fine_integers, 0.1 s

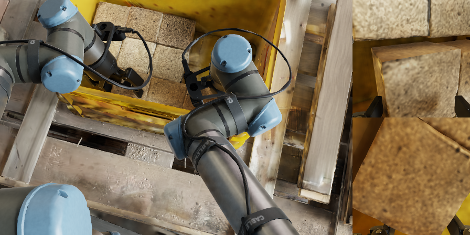R 505 -40 102, 5 0 -100, 85 52 4, 66. L 452 197 117, -13 -43 -89, 0 -90 43, 88. Camera 129 -19 1151, 27 7 -96, 25 -97 0
50528,-3963,10169,15135,27063,399,6591,45187,19696,11725,26877,-405,-1736,8760

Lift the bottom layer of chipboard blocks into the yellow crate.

50675,-3540,8018,15134,27112,529,6501,45280,19334,9526,26803,-442,-1734,8760
